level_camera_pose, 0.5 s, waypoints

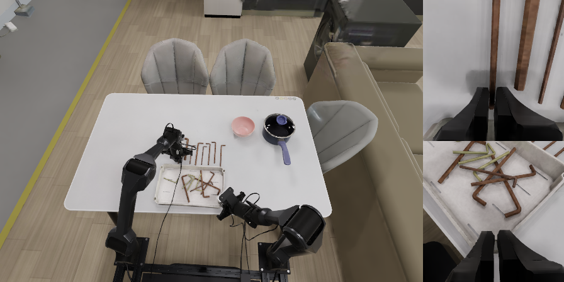R 51 992 341, -48 72 50, 72 0 70, 2. L -169 1028 573, 0 100 -2, 100 0 -6, 5. Camera 1045, 0 83 56, 100 0 0
R513748335452572550572500570002 L458757393500600498600500494005

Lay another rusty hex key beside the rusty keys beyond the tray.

R513748335452573549572500570003 L457758394501600500600499494000
